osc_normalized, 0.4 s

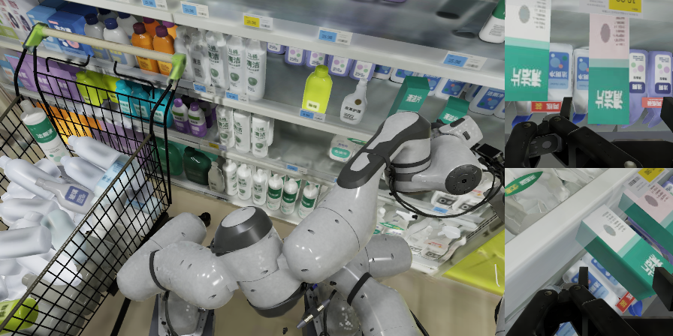R 292 -621 424, 90 22 -38, 13 69 71, 66. L 362 -453 483, 90 -18 -40, 19 98 -2, 89. Camera -311 16 1141, 60 1 -80, 2 -100 0

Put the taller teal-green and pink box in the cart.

[-0.002, 0.002, 0.002, 0.000, 0.000, 0.000, -0.49, 0.071, -0.019, -0.031, 0.000, 0.000, 0.000, -0.99]
